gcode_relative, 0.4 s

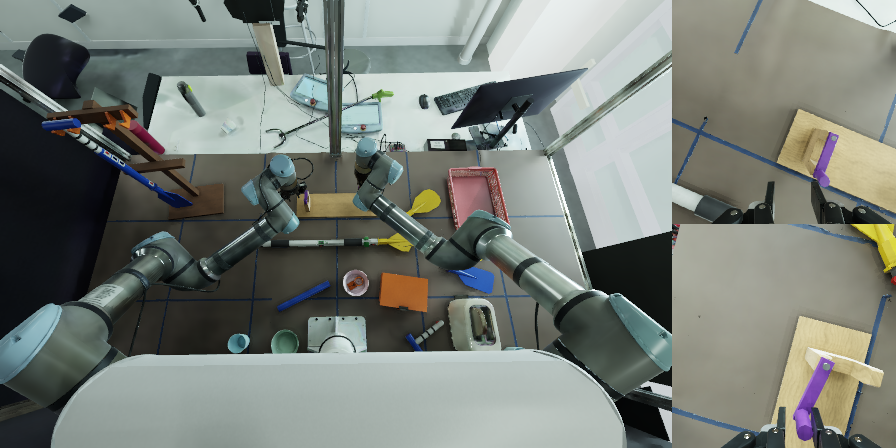R 724 -125 140, -1 0 -100, -97 -24 1, 26. L 639 185 207, 8 4 -100, 39 -92 0, 38. Camera 152 -4 1276, 32 0 -95, -2 -100 -1

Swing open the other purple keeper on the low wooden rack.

T1 G91 G1 X-0.2 Y-0.1 Z34.0 A-0.1 B0.1 C0.1 S34.9
T2 G91 G1 X3.6 Y-17.3 Z-7.3 A-0.5 B1.4 C0.5 S26.4
